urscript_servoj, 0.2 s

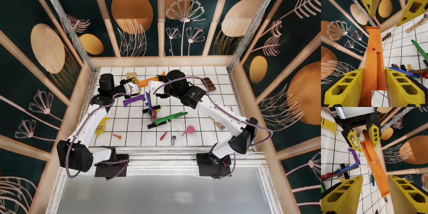R joints 49 85 85 -27 3 -54, 313 28 341, 63 63 -44, 66 -15 74, 49. L joints -12 69 59 -13 38 58, 339 129 303, 58 -75 -31, -71 -27 -65, 38. Camera -182 3 951, 51 1 -86, -1 -100 -1
servoj([0.8620, 1.4761, 1.4916, -0.4703, 0.0458, -0.9432]) # right
rq_move(120) # right
servoj([-0.2008, 1.2128, 1.0289, -0.2195, 0.6667, 1.0123]) # left
rq_move(152) # left

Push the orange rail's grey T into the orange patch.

servoj([0.8435, 1.4996, 1.4776, -0.2687, 0.0204, -0.5064]) # right
rq_move(121) # right
servoj([-0.2134, 1.1878, 1.0508, -0.1563, 0.5687, 0.5170]) # left
rq_move(255) # left
